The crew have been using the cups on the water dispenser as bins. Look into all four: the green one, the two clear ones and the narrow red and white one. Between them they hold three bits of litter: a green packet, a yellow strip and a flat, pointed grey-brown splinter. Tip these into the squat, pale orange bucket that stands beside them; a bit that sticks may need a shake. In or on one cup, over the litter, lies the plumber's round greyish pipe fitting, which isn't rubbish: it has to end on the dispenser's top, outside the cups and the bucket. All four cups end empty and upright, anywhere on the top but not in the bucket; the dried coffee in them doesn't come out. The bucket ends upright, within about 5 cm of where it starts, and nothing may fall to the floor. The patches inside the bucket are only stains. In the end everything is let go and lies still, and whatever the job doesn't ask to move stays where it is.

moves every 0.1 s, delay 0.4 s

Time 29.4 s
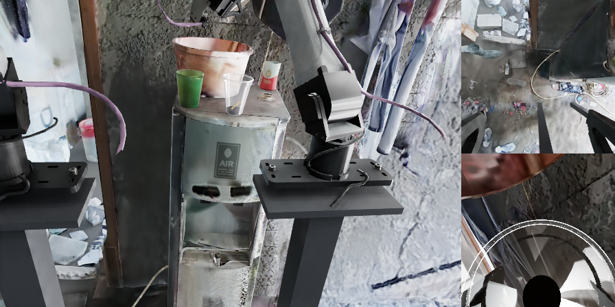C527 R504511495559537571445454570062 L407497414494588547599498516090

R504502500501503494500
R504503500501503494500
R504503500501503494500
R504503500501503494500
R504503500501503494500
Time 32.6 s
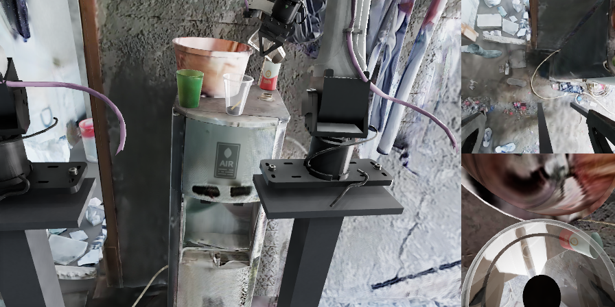C527 R527537473465582545536468588062 L407497414494588547599498516090

R498526482503501541500
R494523490504498529500
R493514496505497520500
R493502503507496513500
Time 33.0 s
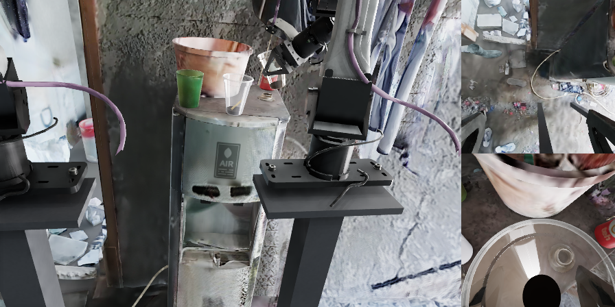C527 R530549464437561548555492583062 L407497414494588547599498516090

R494508499503497509500
R495508495500498507500
R497507493498499505500
R499507495498500502528
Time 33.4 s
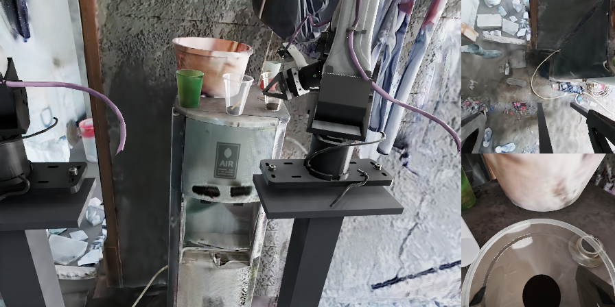C527 R530559462427547550557502582062 L407497414494588547599498516090

R500507498498500500528
R499505498498500500517
R498501497
R497500497
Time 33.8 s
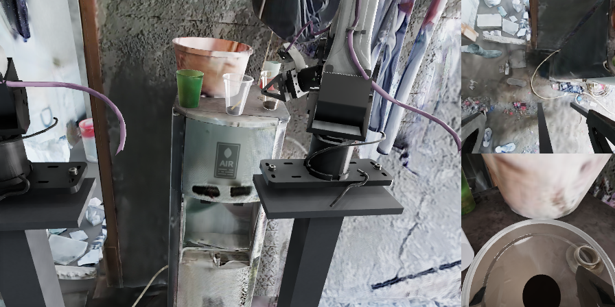C527 R529559463425542551556499583073 L407497414494588547599498516090

R496499496500498503500
R496498496500498503500
R496498496500498503500
R495498496500497504500
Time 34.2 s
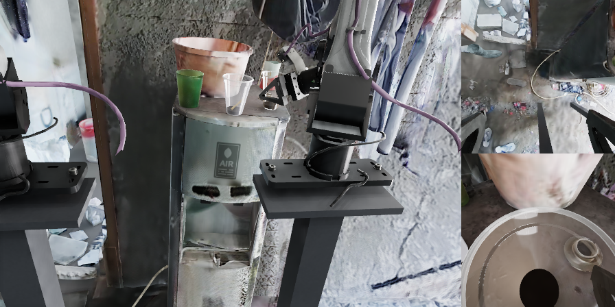C527 R530561463427545552557499582089 L407497414494588547599498516090

R495498496500497504500
R495498496500497504500
R495498496500497504500
R495498496500497504500
R495497496500498504500
R495497496499498504500
R495497496499498504500
R495498496499497504500
R495498496499497504500
R495498495499498504500
R495497496499498504500
R495497496499498504500
R495497496500498504500
R495497496500498504500
R495497496499498504500
R495498495499498504500
R495498495499498504500
R495498495499498504500
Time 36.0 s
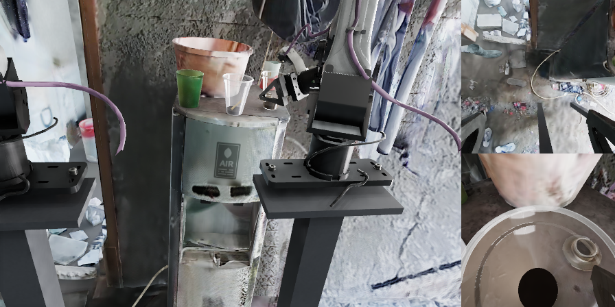C527 R530561464428545552557498582089 L407497414494588547599498516090

R499490489499497504500
R502482484498496504500
R513472482498497504500
R523460485500499503500
R529453478496510499500
R527451468491518495500
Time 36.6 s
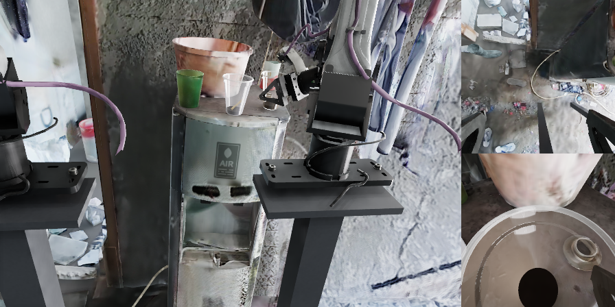C527 R530561462427546550557500582089 L407497414494588547599498516090

R507457458489527492500
R492467457487534492500
R478483459488539496500
R475490466491543498500
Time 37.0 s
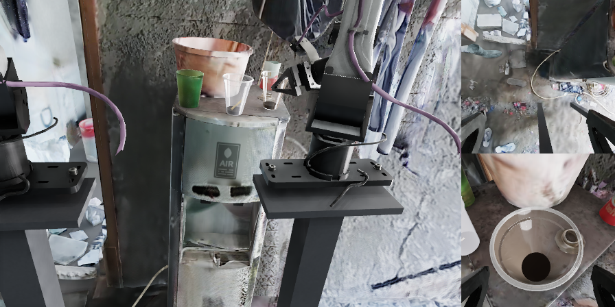C527 R539549457434550556563497577089 L407497414494588547599498516090

R480496473496546502500
R485496479500549504500
R490498484505549507500
R492498486509549509500
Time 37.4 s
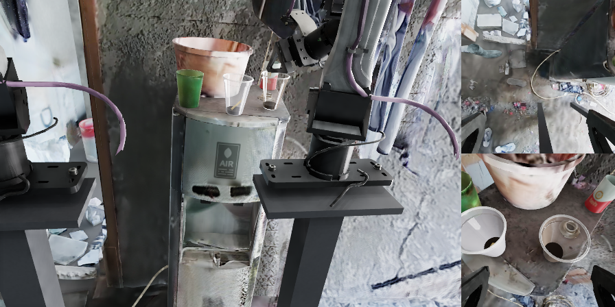C527 R531539444454559566579494561089 L407497414494588547599498516090

R492501487513548510500
R488501489518546511500
R485505497521541510500
R483510504523536509500
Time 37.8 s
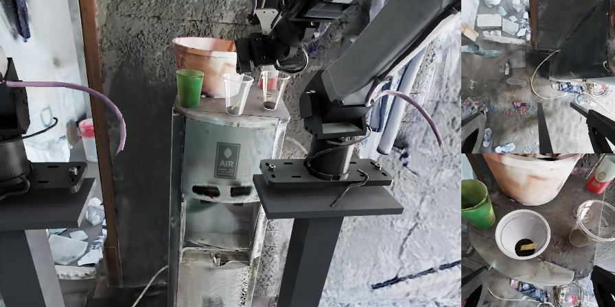C527 R515541432479561576595494531089 L407497414494588547599498516090

R495503516521528510500
R502495523517520513500
R504485521514514514500
R504487514509509510500
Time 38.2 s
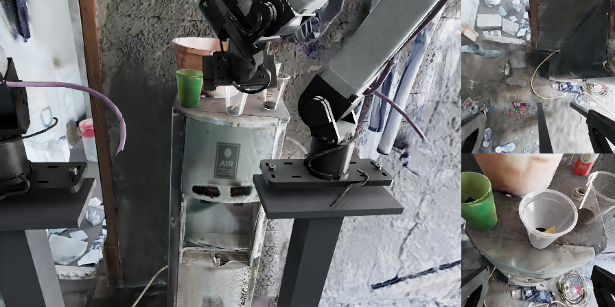C527 R507552425505555583599487502089 L407497414494588547599498516090

R503491507506505506500
R503493505504504504500
R504495504504504503500
R505495504503504502500
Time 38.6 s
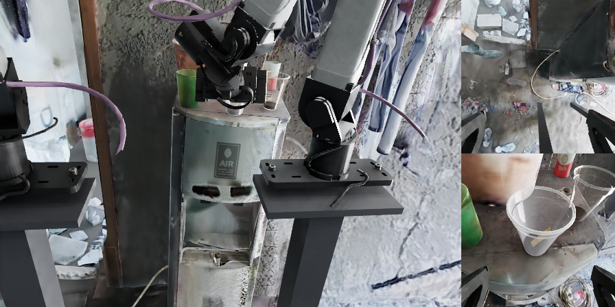C527 R506552430513545588599495488089 L407497414494588547599498516090

R505496504503504502500
R505496503503503502500
R505496503502503502500
R506497503502504501500
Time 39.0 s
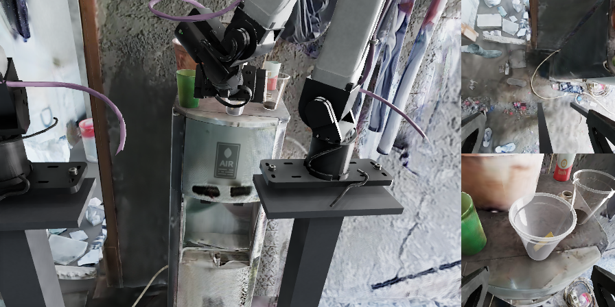C527 R505551430513544589599498487089 L407497414494588547599498516090

R506497503502503501500
R506497503502503501500
R506497503502503501500
R506497503502503501500
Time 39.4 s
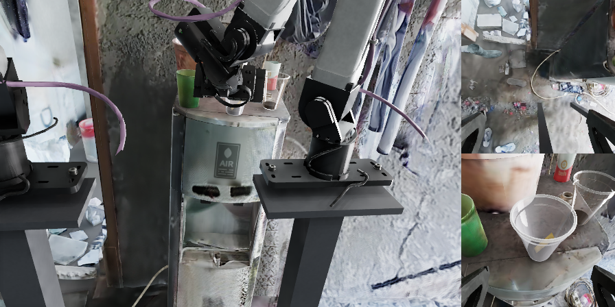C527 R505551430512544589599498487089 L407497414494588547599498516090

R506497502502503501500
R505498502502503501500
R503498501
R503498501
R503498501
R502498501
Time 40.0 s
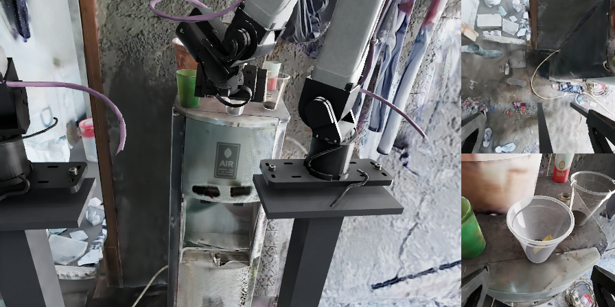C527 R506551431514543589599499486089 L407497414494588547599498516090

R502498501
R502498501
R502498501
R502498501
R502499500
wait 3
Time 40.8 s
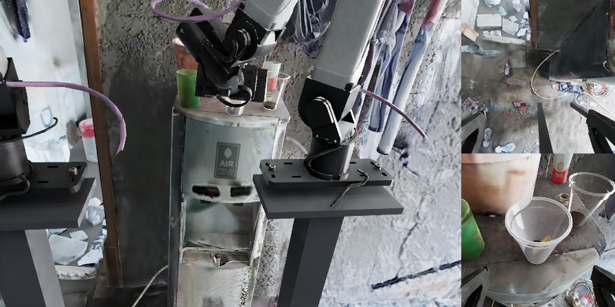C527 R507550431514543589599499485089 L407497414494588547599498516090

R496502508500498502500
R491505516500496504500
R493512527500497503500
R493519534499496501500
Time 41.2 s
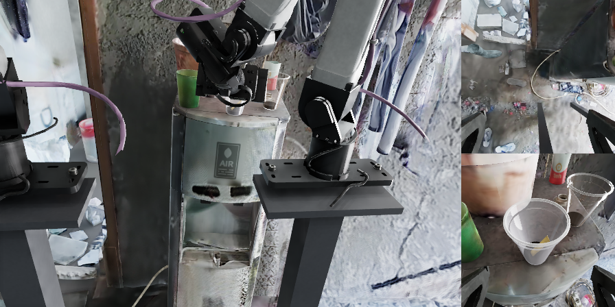C527 R507550431515542589599500484089 L407497414494588547599498516090

R493516530499495501500
R488510530501494503500
R484505531502493505500
R484505529502494504500
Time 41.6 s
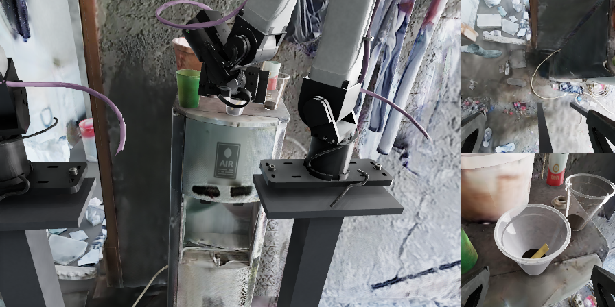C527 R510554437518543589598500480089 L407497414494588547599498516090

R486505525501494503500
R486501517502494503482
R486500511501494503482
R487499507501494502471
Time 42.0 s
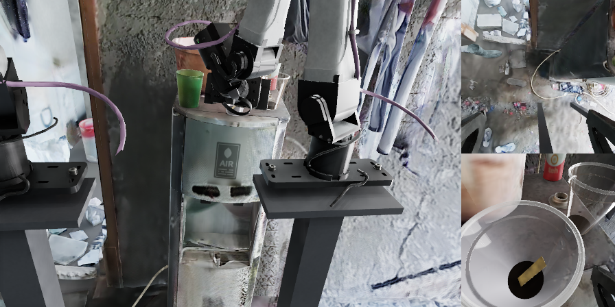C527 R511559444519543588598499479089 L407497414494588547599498516090

R488499506500495502480
R490502505499495501490
R491504504498496500493
R492497502498496499493
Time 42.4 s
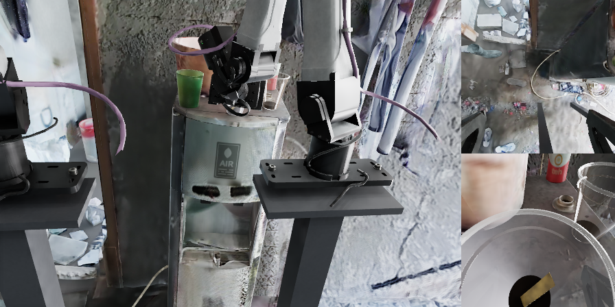C527 R511560448517542589598500481063 L407497414494588547599498516090

R492490500497496499493
R492476500498496499490
R491463502499496501490
R492466503500497501504
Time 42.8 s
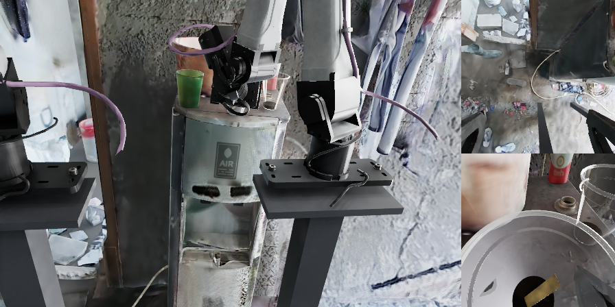C527 R511560448517542589598500481060 L407497414494588547599498516090

R495477502
R497494499497497497500
R497500499497497497500
R495498501499497499500
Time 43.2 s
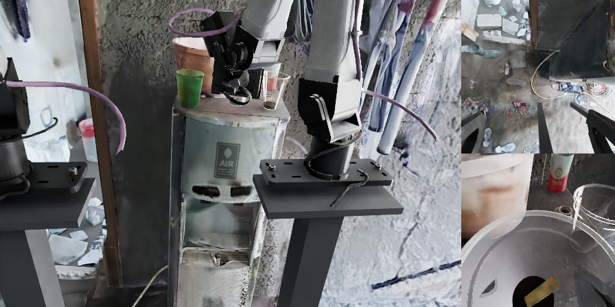C527 R510552448517541590598501481059 L407497414494588547599498516090

R494497502
R493496502
R493496502
R493496502
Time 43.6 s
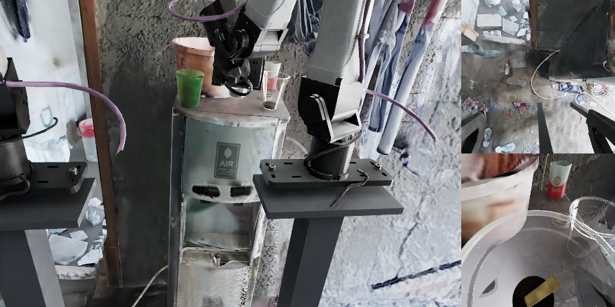C527 R511549448517542589598500481059 L407497414494588547599498516090

R494496502
R494496502
R494496502
R494496502
R494496502
R494496502
R494496502
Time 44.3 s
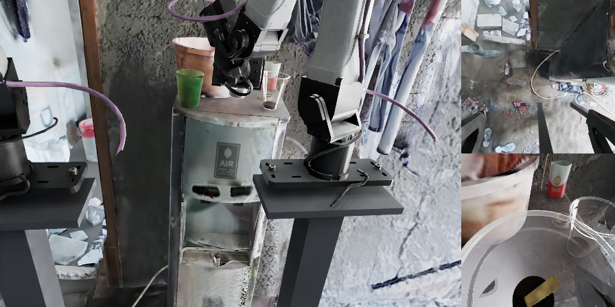C527 R511549448517542589598499482059 L407497414494588547599498516090

R494496502
R495496502500498501490
R495496502
R495496503500498501504
R495497502
R495497502
R495497502
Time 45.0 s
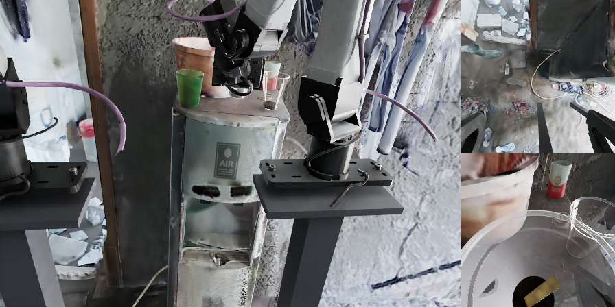C527 R511549448517543589598498482059 L407497414494588547599498516090

R495497502
R495497502
R495497502
R495497502
R496497502
R497498501
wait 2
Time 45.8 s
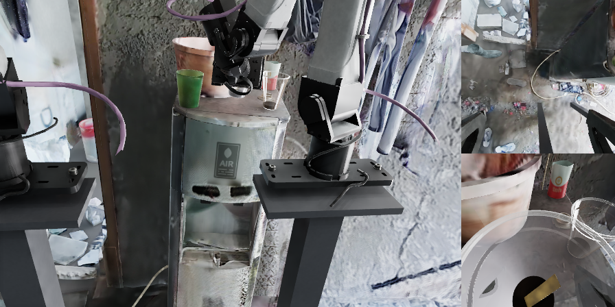C527 R510549448516543589599499483059 L407497414494588547599498516090

hold
R496499500496499505506
R493498500493497510500
R485486504490496519500
R481477506487495525500
R474469509484494531500
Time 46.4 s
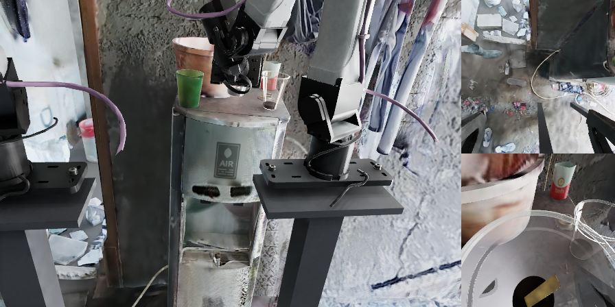C527 R509548448515544589599499484059 L407497414494588547599498516090

R470468509481492534500
R466479508476492534500
R463490506472491534500
R460495508471490535500
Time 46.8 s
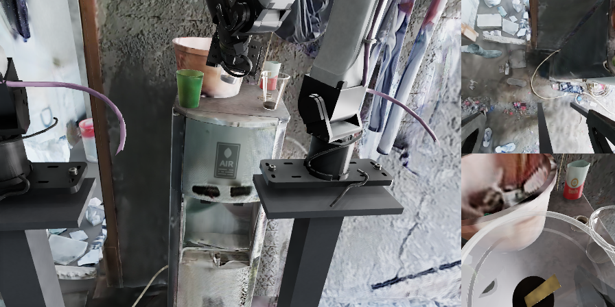C527 R504537453500549587597522488060 L407497414494588547599498516090

R458500510469490535500
R458502515469491535500
R457500518469491536500
R460502521469492537500
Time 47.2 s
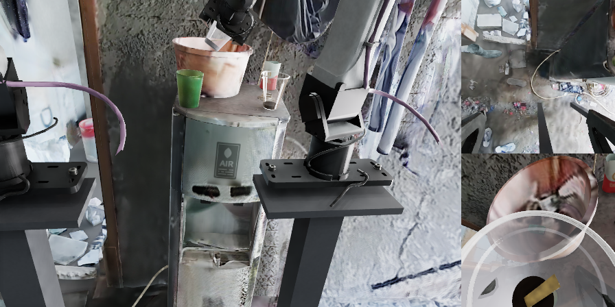C527 R494524460474557578584553489060 L407497414494588547599498516090

R463503522468493537500
R466504521468493537500
R469501520468494537500
R475498516467494537500
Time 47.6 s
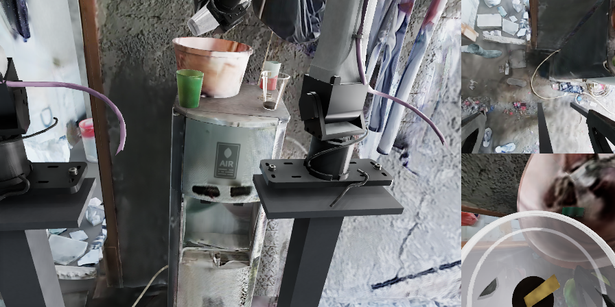C527 R484521470448560561562575478060 L407497414494588547599498516090

R480494515467495537500
R485489512466495535500
R488487510466495533500
R492485508467495530500
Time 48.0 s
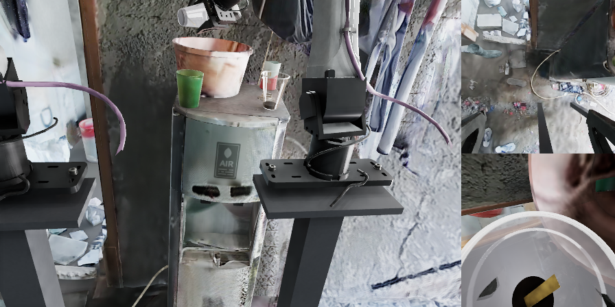C527 R476521479426553543534583456060 L407497414494588547599498516090

R495486506469495527500
R497487503475495520500
R497488500480495515500
R497493498487495510500
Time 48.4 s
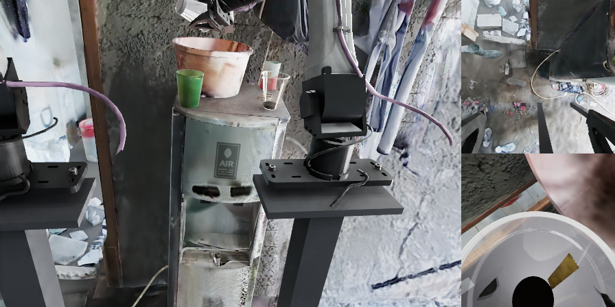C527 R474517484411536529508573433060 L407497414494588547599498516090

R498500498492496506500
R499506499495497504500
R499509501496498502500
R500509502497498502500
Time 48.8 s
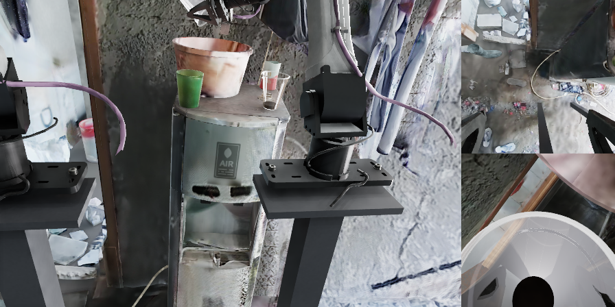C527 R474512485406526522499561421060 L407497414494588547599498516090

R500510502497498502500
R500510502498498501500
R500510502
R500510502
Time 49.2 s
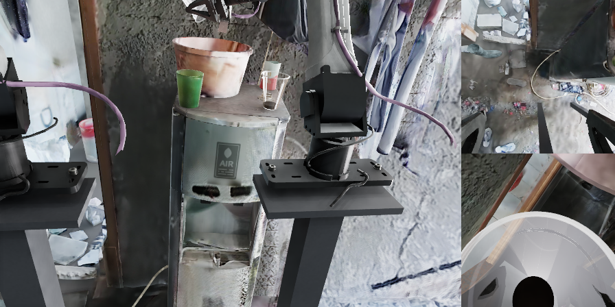C527 R473510484405524520498558418060 L407497414494588547599498516090

R500510502
R500510502
R500510502
R500509502
R500506501
hold
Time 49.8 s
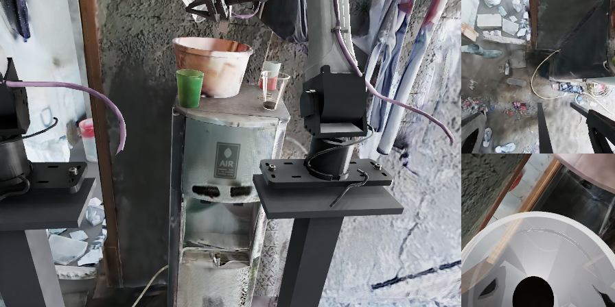C527 R473510484405524519498557418060 L407497414494588547599498516090

hold
hold
R505504498505503494500
R511510496510506488500
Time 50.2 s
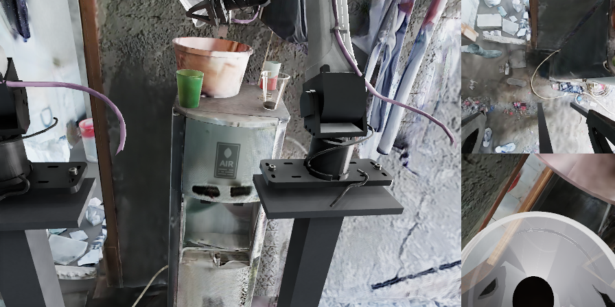C527 R473513485405524518498555417060 L407497414494588547599498516090

R517515487517508479500
R522515477521509473500
R528510470527508467500
R533509469531506462500
R533513469531505459500
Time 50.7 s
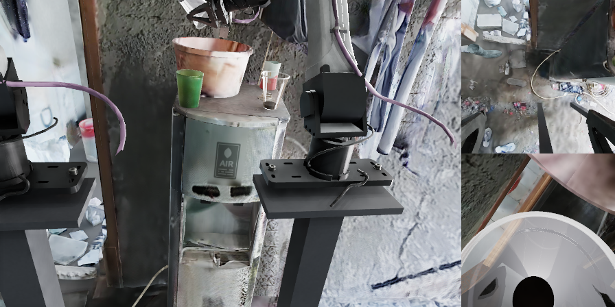C527 R474516485406528520500559420060 L407497414494588547599498516090

R534518469530504456500
R536521471529504455500
R539520474529504455500
R540517478530505455500
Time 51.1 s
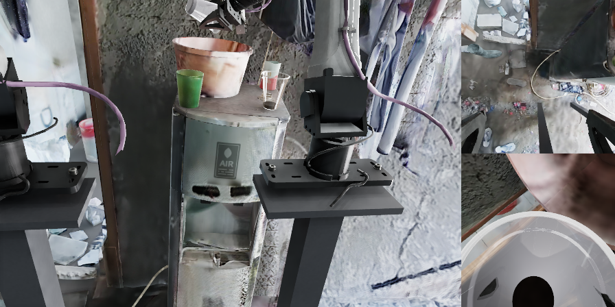C527 R483518475422549538518577438060 L407497414494588547599498516090

R540515481530505455500
R539513485531505455500
R539512488531505455500
R538513490531506455500
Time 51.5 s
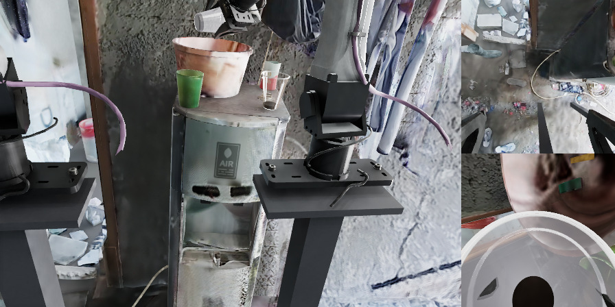C527 R492524465446564554549576458060 L407497414494588547599498516090

R538512492531507456500
R536517494530507456500
R536519496529508457500
R532524495527508460500
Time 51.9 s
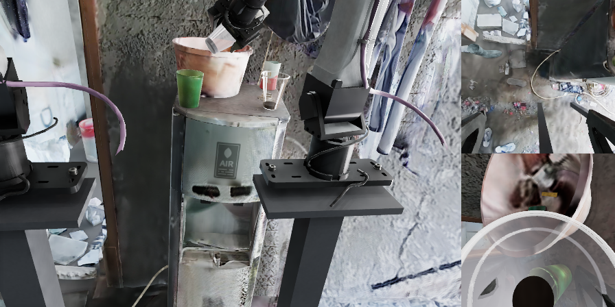C527 R500532457473567570579557476060 L407497414494588547599498516090

R529530494524508463500
R525531494518507472500
R520526497515506480500
R513512502513506491500
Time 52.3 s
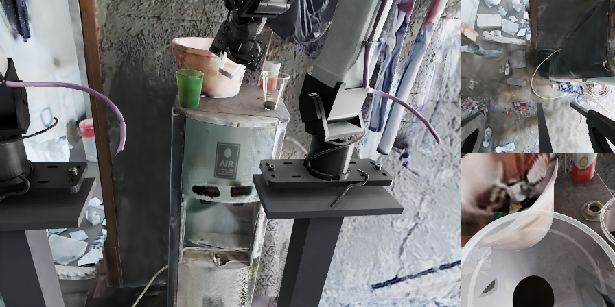C527 R507544453499556583596523485060 L407497414494588547599498516090

R508506503512505497500
R506503501509504499500
R508510496505504498500
R508510492502503497500
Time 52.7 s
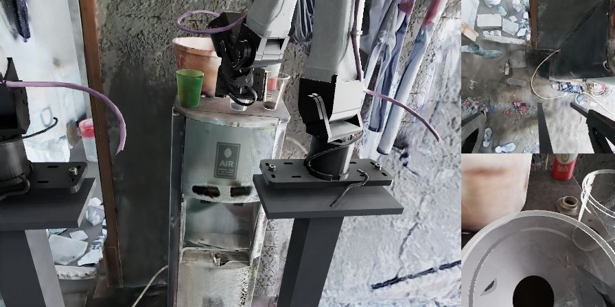C527 R513560450514549586599497486060 L407497414494588547599498516090

R509510490499502497500
R505510491497501498531
R502510493496499500531
R502509493497500500518
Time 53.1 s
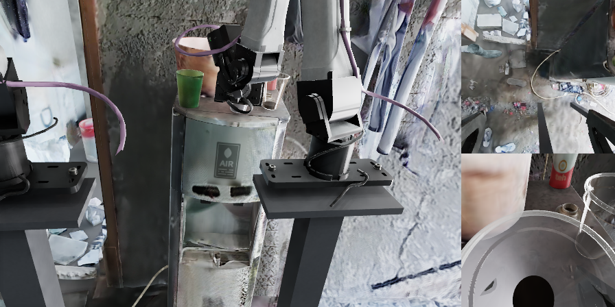C527 R512560453516540590599500483060 L407497414494588547599498516090

R503507493
R505506493
R506505494
R506504494
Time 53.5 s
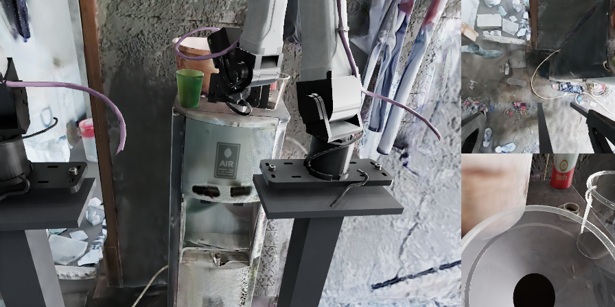C527 R511561453514541590599500485089 L407497414494588547599498516090

R506504494
R506504494
R506503494
R506503494
R506504494
R506504494
R506504494
R506503494
R506503494
R506503494
R506503494
R506503494
R505503495
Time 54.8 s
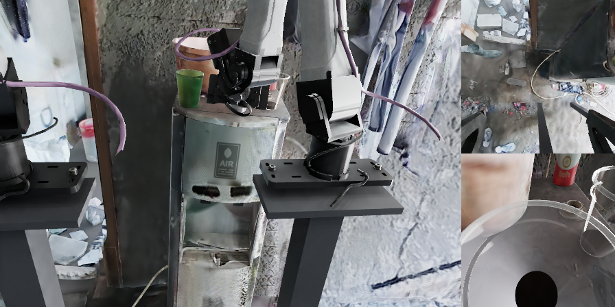C527 R511561453513542590599501485089 L407497414494588547599498516090

R504501496
R503500498
R502500498
R502500498
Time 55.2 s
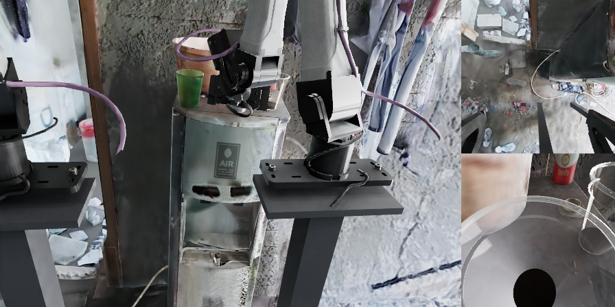C527 R512562452514543589599501484089 L407497414494588547599498516090

R502500498
R502500498
R502500499
R503495491499502498500
R505491484498502498500
R506482476497503497500
R507475472498504498500
R500465466501504499500
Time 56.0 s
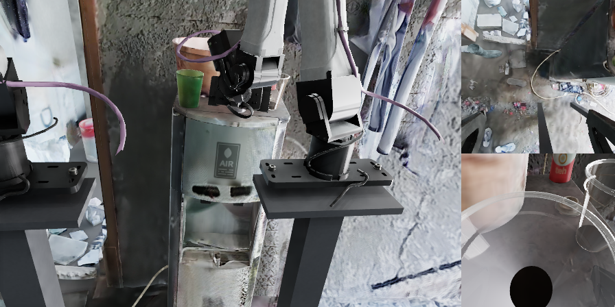C527 R513563451515543589599500483089 L407497414494588547599498516090

R495459460502504499500
R478462459503502499500
R466465461504501498500
R448483473504500496500
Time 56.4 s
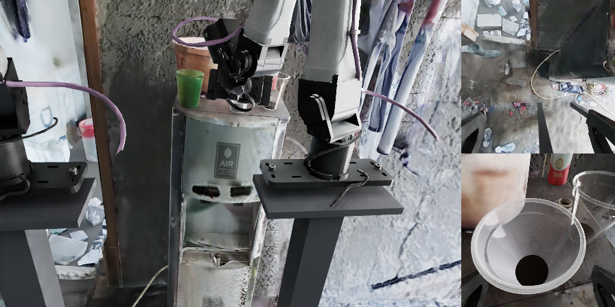C527 R511556445514543589599501484089 L407497414494588547599498516090

R440496483505500495500
R448512504505503494500
R456517520506504496500
R478513526505505499500
